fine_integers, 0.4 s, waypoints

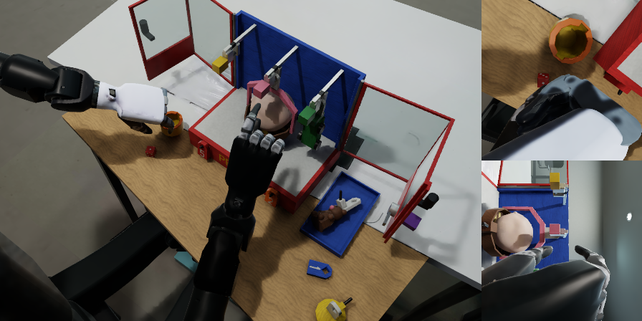R 514 -51 255, 83 55 2, -2 0 100, 33, tips -22 104 164, -24 157 181, -27 98 112, -47 103 114, -63 103 107. L 440 178 74, -5 -19 -98, 62 -77 12, 38, tips 48 106 158, 50 167 163, 42 111 102, 62 113 95, 78 117 89. Camera 156 -340 821, 40 37 -84, 68 -74 0
51421,-5130,25485,8572,16121,16336,3254,-2222,10441,16433,-2424,15677,18113,-2702,9771,11202,-4650,10271,11358,-6345,10278,10730,44050,17754,7356,28088,9761,-1690,3784,4801,10605,15842,4955,16700,16290,4193,11081,10242,6169,11299,9516,7751,11734,8905

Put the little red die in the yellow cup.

51432,-5118,25468,8572,16121,16332,3782,-2220,10497,16411,-2423,15652,18112,-2701,9771,11202,-4650,10271,11357,-6340,10280,10714,41266,19032,5182,29991,9219,19,4373,4800,10651,15834,4955,16634,16287,4193,11081,10242,6169,11299,9516,7751,11734,8905
